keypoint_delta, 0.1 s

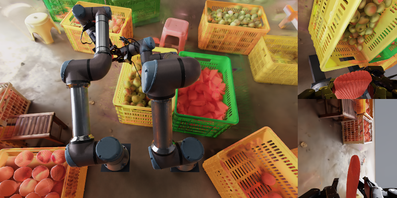R -248 806 796, -88 47 8, -47 -88 4, 48. L -261 807 815, 55 49 -67, 82 -44 36, 60. Camera 1305, 1 86 51, 100 -2 0

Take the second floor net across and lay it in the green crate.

R500500500497496501501504500 L500500500486508494514493506
